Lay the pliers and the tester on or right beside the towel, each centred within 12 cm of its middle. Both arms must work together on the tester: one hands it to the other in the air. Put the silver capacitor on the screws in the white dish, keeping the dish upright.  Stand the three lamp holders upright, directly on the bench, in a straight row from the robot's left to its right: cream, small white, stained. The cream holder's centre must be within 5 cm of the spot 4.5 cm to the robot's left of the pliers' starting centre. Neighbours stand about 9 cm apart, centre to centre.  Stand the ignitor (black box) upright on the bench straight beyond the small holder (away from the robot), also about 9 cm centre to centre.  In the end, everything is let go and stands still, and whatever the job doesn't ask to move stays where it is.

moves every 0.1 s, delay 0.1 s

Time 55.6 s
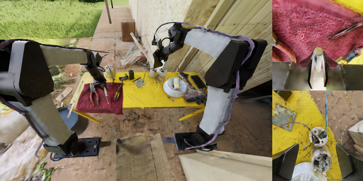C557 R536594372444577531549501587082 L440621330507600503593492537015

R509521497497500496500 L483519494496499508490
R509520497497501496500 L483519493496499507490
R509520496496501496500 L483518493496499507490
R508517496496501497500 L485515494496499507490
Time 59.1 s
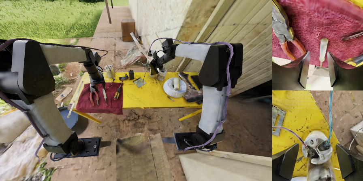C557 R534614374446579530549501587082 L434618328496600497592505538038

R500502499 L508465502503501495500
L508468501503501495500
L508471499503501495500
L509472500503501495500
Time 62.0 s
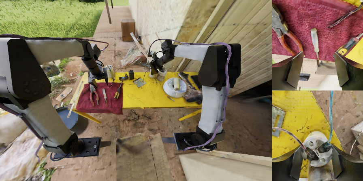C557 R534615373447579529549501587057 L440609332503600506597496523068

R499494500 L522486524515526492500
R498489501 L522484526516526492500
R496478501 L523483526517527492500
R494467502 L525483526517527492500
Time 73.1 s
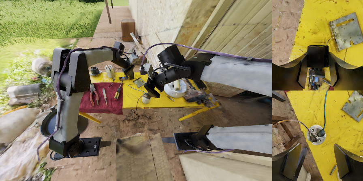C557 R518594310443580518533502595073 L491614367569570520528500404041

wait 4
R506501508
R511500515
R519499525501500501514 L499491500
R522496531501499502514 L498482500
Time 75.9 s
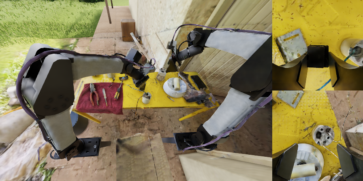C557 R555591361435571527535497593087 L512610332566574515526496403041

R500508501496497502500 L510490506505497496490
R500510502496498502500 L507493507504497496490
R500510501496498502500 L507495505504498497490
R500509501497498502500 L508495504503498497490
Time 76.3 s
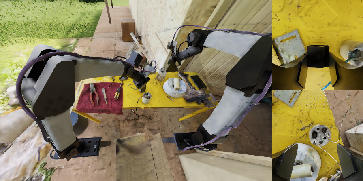C557 R556594363434571525534498594087 L513612332567573517527498404041

R500507502498498502500 L508496504503498497490
R500507502498499502500 L508498504503498497490
R500507503498499502500 L508499503503499497490
R500506502 L507497504502499498490
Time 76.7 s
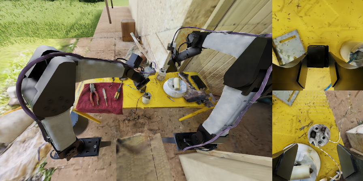C557 R557595364434571525534499594087 L513614332567572518527498404041

R499504501 L508495504502499498490
R498502500 L508494504502499498490
R498501499 L507494504502499498490
R498501499 L507494504
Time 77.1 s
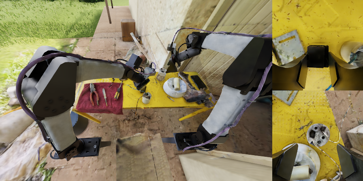C557 R557596364434571524534500594087 L514614332567572518527499404041

R498502499 L506495504
R498502499 L506495504
R499502498 L505495504
R500501497 L504496504
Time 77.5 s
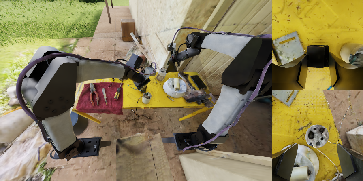C557 R556596365432570524533500594087 L515613332568571519528499404041

R500500498 L503496504
L502496504
L502497503
L501499502
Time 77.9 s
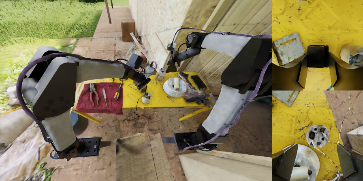C557 R556596364432570523533501594087 L515612333568570520528500404041

hold
hold
hold
hold
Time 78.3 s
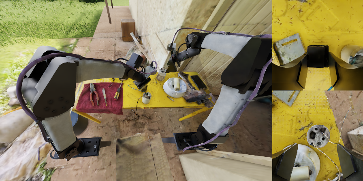C557 R556596364432570523533501594087 L515612333568570520528500404041

hold
R497509501 L500507499
R493518502 L500512498
R489529504 L500512498
R486539504 L498513497
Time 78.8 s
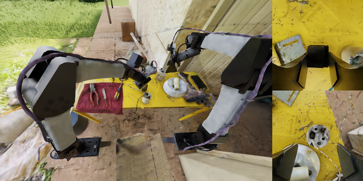C557 R556598364432570523533501594087 L516611334569569521528501404041

R483543506 L497515495498500502519
R481542508 L496515494497500502519
R485528508 L496515493497500502517
R491516507 L495517492496500503500
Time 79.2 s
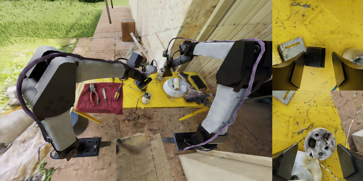C557 R552610365431570520532504595087 L517610335570567522528503404059

R496507505503501499500 L492509490496500503500
R497505503 L490498490496500503500
R497506501 L489483491496500503500
R497505500 L487472491497500502500
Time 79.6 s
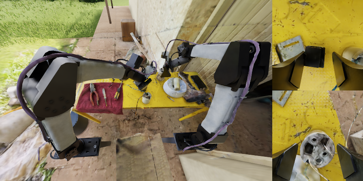C557 R552611366431569522533502594087 L516612334569569521528501404059

R498502500 L487462493
L490460496
L493456498
L492459498
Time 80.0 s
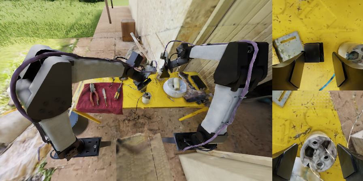C557 R551612366432570523533502594087 L514609332568571519528499404059

L491461498
L491463498
R500498499 L491463499
R500498499 L491464500
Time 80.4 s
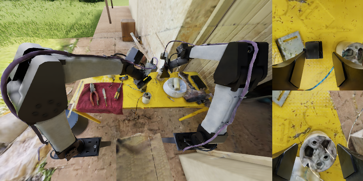C557 R551613366432570523533502594087 L514605331567572519528498404059

R500498500 L491465500
R500497500 L491465500
R500497501 L492466499
R500497501 L493468499502501498500
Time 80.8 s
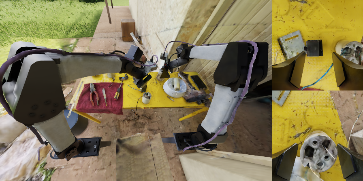C557 R551613366432570522533502594087 L513602331567572519529498404059

R500497500 L493470499502501498500
R500497500 L493472500502501498500
R500497501 L493473500503501498500
R500497501 L494473500503501498500
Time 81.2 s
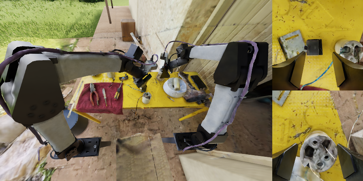C557 R551613366432570522533502594087 L513602331567572518529498404059

R500497501 L494473500503501497500
R500497500 L495475501503501497500
R500497500 L498483500502501498500
R500497501 L500495498
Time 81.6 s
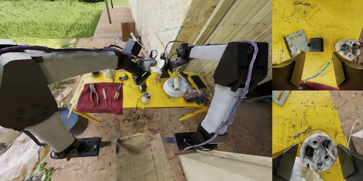C557 R551613366432570522533502594087 L511594332568570521529501404059

R500498500 L501504497
R500497500 L501506497
R500498500 L501506498
R500498501 L501505499
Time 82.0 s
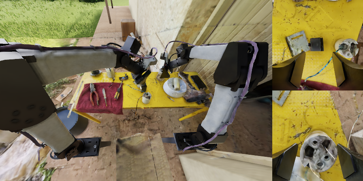C557 R551613366432570522533502594087 L511593331569570520528500404059

R500498500 L501505499
R500498500 L501505499
R500498500 L501505500
L501505500
L500505500
L500505500
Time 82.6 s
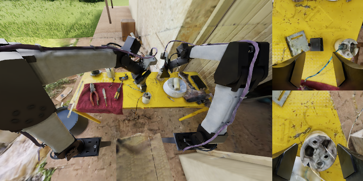C557 R551612366432570523533501594087 L511593331569570520528500404059

L500505500
R500500500499500500460 L500504500
R500500500499500500460 L500504500
R500500500500500500460 L500504500
R500500501500500500460 L500504500
